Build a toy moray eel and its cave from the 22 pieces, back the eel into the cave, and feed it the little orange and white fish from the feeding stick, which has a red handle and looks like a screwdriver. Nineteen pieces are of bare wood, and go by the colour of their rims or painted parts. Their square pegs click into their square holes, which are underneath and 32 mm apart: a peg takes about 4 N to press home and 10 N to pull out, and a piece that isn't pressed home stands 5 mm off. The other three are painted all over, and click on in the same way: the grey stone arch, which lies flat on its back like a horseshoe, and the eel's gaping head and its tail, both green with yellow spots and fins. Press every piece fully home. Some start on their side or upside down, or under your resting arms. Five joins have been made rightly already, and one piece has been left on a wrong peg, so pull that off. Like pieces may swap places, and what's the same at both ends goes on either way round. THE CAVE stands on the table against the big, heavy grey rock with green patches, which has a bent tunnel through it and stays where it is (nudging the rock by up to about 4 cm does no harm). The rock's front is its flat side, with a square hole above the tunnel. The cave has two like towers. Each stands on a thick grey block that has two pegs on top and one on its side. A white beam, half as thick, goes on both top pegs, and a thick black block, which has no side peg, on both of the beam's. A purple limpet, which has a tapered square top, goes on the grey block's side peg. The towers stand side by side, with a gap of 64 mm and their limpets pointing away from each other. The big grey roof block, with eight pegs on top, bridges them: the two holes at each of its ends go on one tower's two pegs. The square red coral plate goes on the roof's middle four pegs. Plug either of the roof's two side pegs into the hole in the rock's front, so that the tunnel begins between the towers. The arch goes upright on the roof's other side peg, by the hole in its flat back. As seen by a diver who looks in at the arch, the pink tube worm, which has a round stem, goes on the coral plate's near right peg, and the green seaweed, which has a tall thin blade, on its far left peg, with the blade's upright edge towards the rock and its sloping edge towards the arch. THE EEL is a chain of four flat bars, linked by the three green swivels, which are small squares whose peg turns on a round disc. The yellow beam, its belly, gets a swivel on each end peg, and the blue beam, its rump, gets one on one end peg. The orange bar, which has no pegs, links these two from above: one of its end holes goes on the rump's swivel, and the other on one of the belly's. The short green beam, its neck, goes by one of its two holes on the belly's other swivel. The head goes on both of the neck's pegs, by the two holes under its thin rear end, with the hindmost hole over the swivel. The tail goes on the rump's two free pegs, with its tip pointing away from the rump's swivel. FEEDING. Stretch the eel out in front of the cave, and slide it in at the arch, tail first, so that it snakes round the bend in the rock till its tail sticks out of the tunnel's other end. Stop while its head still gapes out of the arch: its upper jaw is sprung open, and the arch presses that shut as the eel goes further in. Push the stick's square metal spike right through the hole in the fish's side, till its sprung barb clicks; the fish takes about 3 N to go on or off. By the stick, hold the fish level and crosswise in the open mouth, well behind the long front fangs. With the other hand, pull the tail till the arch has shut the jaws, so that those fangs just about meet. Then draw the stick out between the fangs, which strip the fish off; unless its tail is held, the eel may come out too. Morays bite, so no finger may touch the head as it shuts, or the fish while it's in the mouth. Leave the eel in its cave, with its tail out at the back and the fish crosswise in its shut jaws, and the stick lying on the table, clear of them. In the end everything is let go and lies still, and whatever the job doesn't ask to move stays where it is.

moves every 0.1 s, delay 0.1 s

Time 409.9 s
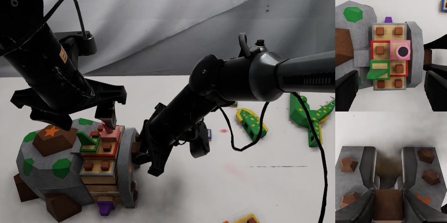C543 R484592321438578502497500400030 L468566317503597525600498496075

R497499500
R497499500
R498499500
R498500499
R498500499
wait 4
R494497497500500502490 L500493499502501499500
R489494495 L499486499505501497500
R487492495500500503490 L498472496508500495500
R486491494500499504490 L498464495511500494500
R488491495500499504490 L498471496509500495500
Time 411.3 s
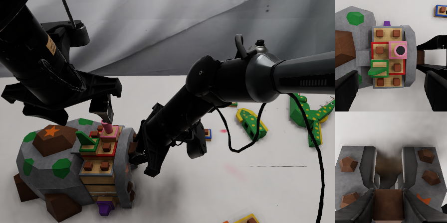C543 R483592321437578503496501400030 L468558316508594532600493495075

R489491495500499503490 L499474496508501495500
R489491495500499503490 L499477497507500496500
R489491495500499503490 L499479498506500497500
R489491495500499503490 L499482499505500497500
